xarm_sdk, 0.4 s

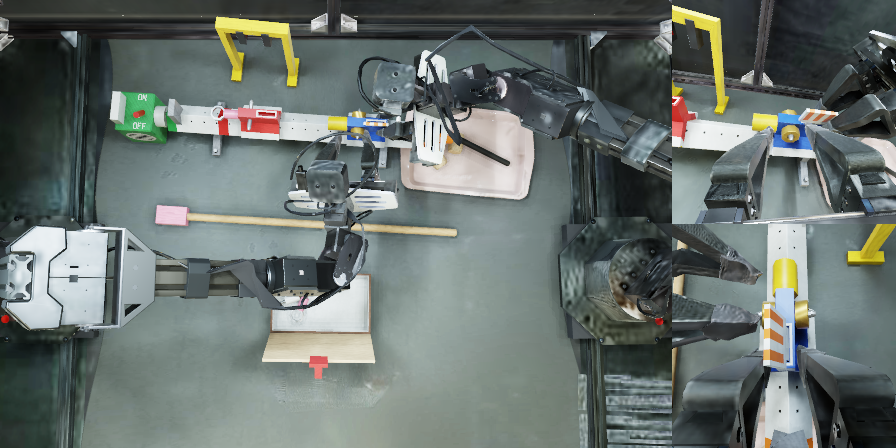R 232 -74 112, 3 61 -80, 100 -7 -2, 17. L 207 -29 123, 95 -13 -27, -6 -96 28, 32. Camera -1 4 897, 10 -1 -99, 0 -100 1
right.set_servo_cartesian([231.6, -74.1, 112.3, -178.7, -37.3, 85.0])
right.set_gripper_position(240)
left.set_servo_cartesian([207.3, -28.7, 122.5, 133.5, -67.1, 40.8])
left.set_gripper_position(465)

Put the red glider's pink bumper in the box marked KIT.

right.set_servo_cartesian([231.1, -74.4, 112.1, -178.6, -37.2, 85.0])
right.set_gripper_position(464)
left.set_servo_cartesian([201.3, 42.4, 138.7, 213.0, -60.3, -51.4])
left.set_gripper_position(480)
